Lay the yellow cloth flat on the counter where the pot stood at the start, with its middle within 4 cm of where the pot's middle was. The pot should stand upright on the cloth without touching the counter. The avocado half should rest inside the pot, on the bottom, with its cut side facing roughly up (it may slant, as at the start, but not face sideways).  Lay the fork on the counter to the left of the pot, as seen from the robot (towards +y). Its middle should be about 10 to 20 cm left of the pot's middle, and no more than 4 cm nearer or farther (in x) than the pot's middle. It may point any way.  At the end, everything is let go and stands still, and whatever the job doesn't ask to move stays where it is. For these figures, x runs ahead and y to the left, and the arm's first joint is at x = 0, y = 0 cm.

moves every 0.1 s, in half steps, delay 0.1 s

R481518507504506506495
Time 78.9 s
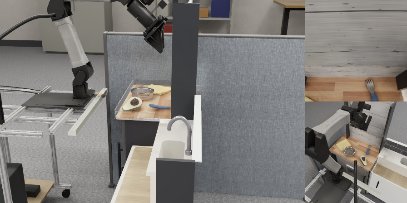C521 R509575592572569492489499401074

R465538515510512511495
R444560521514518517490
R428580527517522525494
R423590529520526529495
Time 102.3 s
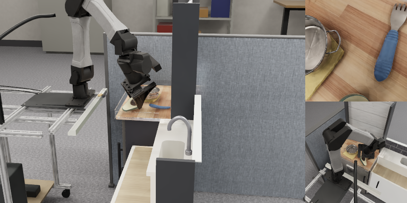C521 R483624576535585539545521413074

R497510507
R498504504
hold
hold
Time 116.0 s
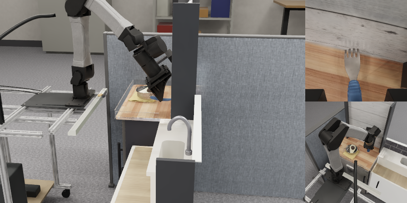C521 R508619574557582507512500401019

R497486501
R503486499
R505484498
R508486497
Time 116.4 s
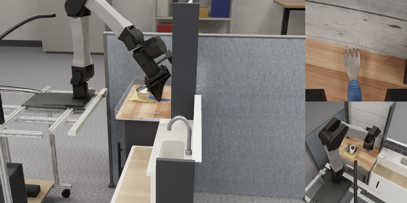C521 R506619574556583508512502401019

R505490498
hold
hold
hold
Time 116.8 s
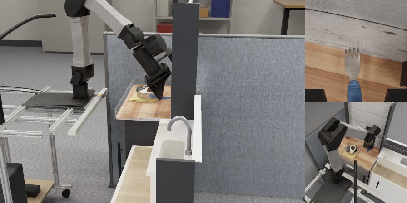C521 R507617574557582507512501401019

hold
R497484516
R491468533
R486464560
R482468578
R477484580503504503490
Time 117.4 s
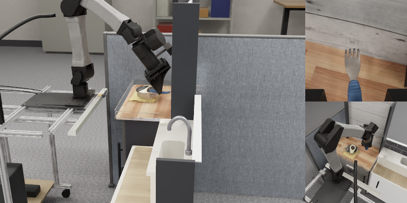C521 R507612579559581507515498401019

R465508583506508507490
R456526583508510512490
R455530580507512514490
R462524579506512511490
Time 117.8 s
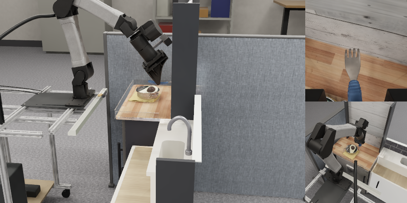C521 R505609594560580509517498401019

R464520578503512508490
R464520574503512508490
R464522574503514508490
R465524572503514508490
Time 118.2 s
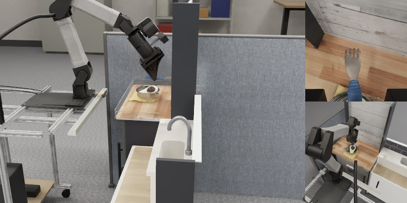C521 R501608608559580510518499402019

R464526569501514507490
R464532569501514507490
R467536568501516507490
R470538566501516507490
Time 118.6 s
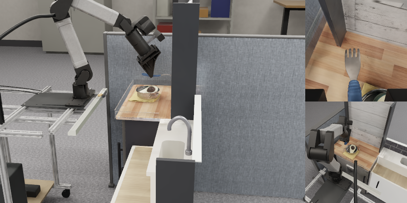C521 R497609622558580511519499402019

R474550561500516504490
R478558554499516506490
R484560545500514504490
R492546527501514503490
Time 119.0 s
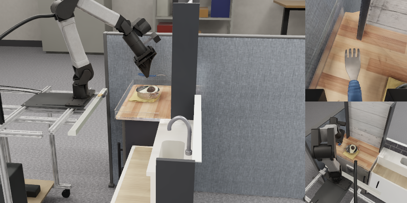C521 R493613633557582510518499402019

R499546511502512501490
R502548501501510498490
R500554500500508500490
R498552499499506502490
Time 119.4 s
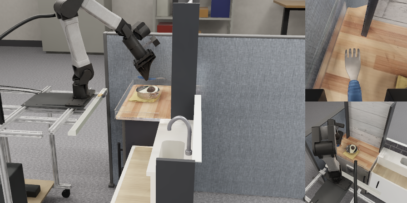C521 R493618635557582508515499401019

R499544502
R501538503
R499534502
R497536501
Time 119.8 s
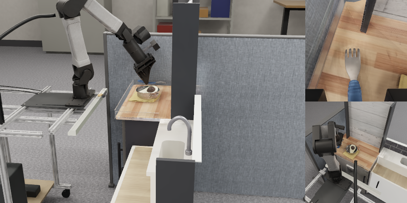C521 R493622635557582507514499401019

R496538500
R494538499
R492532499
R494526499
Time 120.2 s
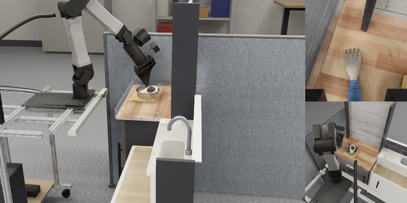C521 R493624636557582507514499401019

R494522499
R494524499
R492524499
R493520497
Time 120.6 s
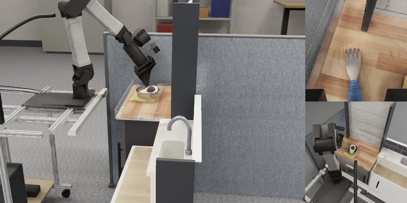C521 R493625636558581507513499401019

R495512498
hold
hold
hold
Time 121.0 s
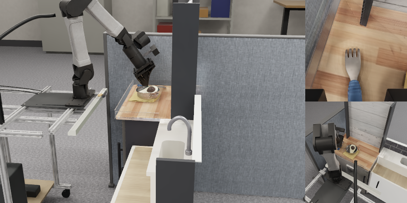C521 R492627635557582506512499401019

hold
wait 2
R498502499500500500518
R498500499500500500518
R500500500500500500517
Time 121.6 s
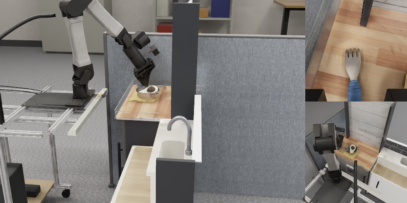C521 R492627635557582506512499401028

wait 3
R496470498
R492442499
R465410491500500500508
R446386489501500498508
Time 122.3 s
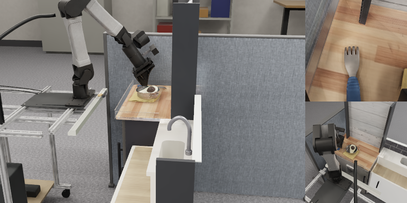C521 R491624635556582506512499401038

R429394481500500500510
R422418473498502505500
R439458470493504510500
R459484475492504512500
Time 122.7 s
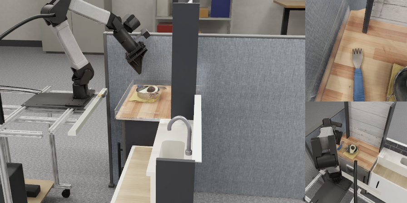C521 R484608635561579510514502401049

R478496481493504510500
R488494488495502506500
R494490493
R497488497
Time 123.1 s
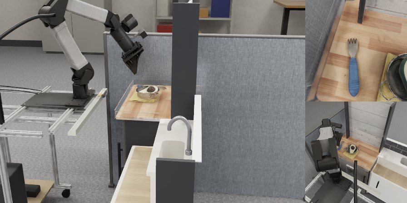C521 R480608633557582507513499401049

R501488498
R501492498
hold
hold
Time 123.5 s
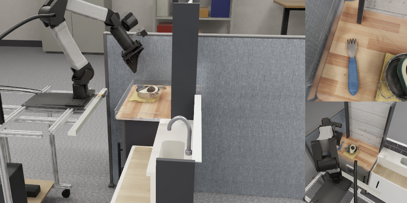C521 R480606633557582506513499401049

hold
hold
hold
hold
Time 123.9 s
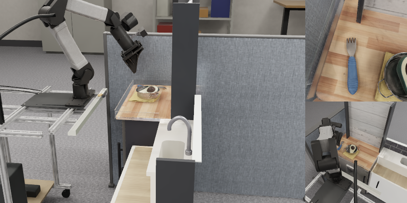C521 R479607632556582506513499401049

hold
hold
hold
hold
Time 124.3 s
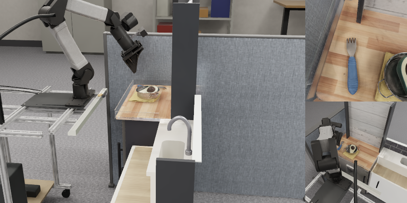C521 R479607632556582506513499401049

hold
hold
hold
hold
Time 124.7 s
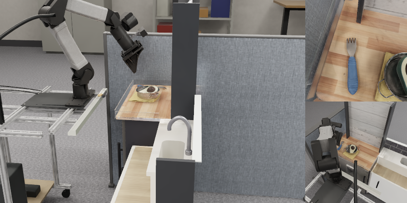C521 R479607632556582506513499401049

hold
hold
hold
hold
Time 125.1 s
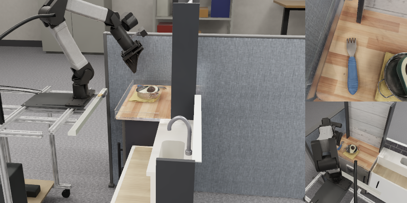C521 R479607632556582506513499401049

done
